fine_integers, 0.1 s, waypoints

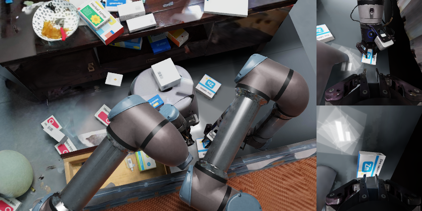R 328 -317 76, -27 48 -84, -96 -7 26, 32. L 352 -229 179, -25 -32 -91, -96 -4 27, 32. Camera 67 2 1695, 31 -8 -95, -24 -97 0
32817,-31674,7570,-20371,20239,8201,3229,35216,-22940,17935,20068,-18399,536,3239

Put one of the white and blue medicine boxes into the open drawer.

33951,-34823,7089,-19995,19686,7770,3151,35181,-23656,14517,19922,-18551,537,3170
